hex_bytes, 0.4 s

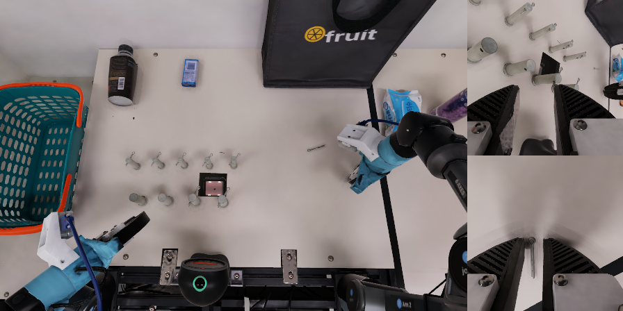R 298 676 152, -6 100 -8, 66 10 75, 17. L -198 567 34, 49 60 63, 69 -71 15, 32. Camera 691, -1 96 29, 100 1 0

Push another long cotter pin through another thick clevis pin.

7F87F582A81E7EC802CEC800800800800800800A74
